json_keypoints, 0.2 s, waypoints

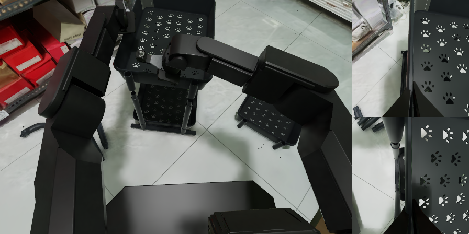R 520 87 456, 22 29 -93, 97 -18 18, 4. L 764 211 467, 66 -20 -72, -16 -98 13, 3. Camera 131 85 951, 43 -6 -90, -6 -100 4
{"right": {"points": [492.6, 52.8, 567.8, 508.1, 89.4, 453.9, 531.0, 85.0, 458.1]}, "left": {"points": [684.8, 234.9, 553.7, 762.3, 199.9, 468.4, 765.9, 222.0, 465.5]}}

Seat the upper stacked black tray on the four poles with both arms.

{"right": {"points": [490.9, 54.3, 552.0, 508.2, 90.6, 438.5, 527.6, 87.0, 442.1]}, "left": {"points": [681.5, 239.1, 534.4, 759.0, 205.5, 448.5, 762.1, 225.1, 446.1]}}
